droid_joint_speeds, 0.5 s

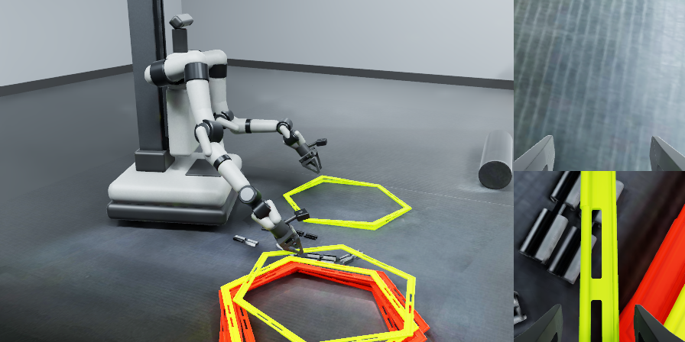R joints -14 20 26 -40 -21 1 -47, 534 -441 71, 61 21 -76, 33 -94 0, 40. L joints 3 4 -8 -98 1 54 -1, 592 143 154, 64 -9 -77, -14 -99 -1, 52. Torso joints 53. Base. Camera 584 -1937 897, -12 93 -34, 99 13 0

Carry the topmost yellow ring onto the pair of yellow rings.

[0.00, 0.00, 0.00, 0.00, 0.00, 0.00, 0.00, 1.00, 0.00, 0.00, 0.00, -0.02, 0.00, 0.02, 0.00, 0.40, -0.007, 0.000, 0.000, 0.000]
